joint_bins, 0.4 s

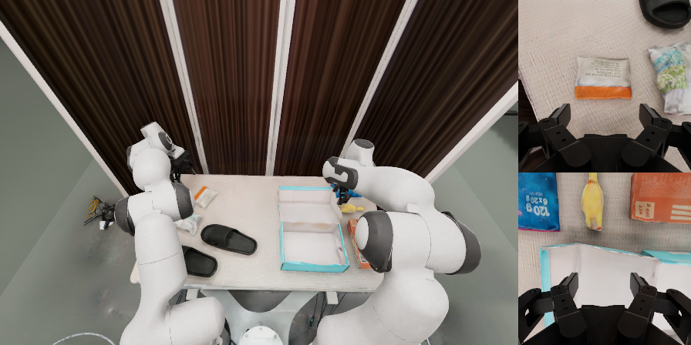R joints -4 13 -1 -118 1 130 32, 573 -310 179, -3 0 -100, -99 -12 3, 64. L joints 21 53 3 -62 -21 93 97, 660 432 118, -20 -43 -88, -91 41 0, 85. Camera -61 52 1060, 65 1 -76, 6 -100 3

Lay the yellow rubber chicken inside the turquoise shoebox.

117 144 123 143 130 131 109 192 128 128 128 128 128 128 128 255
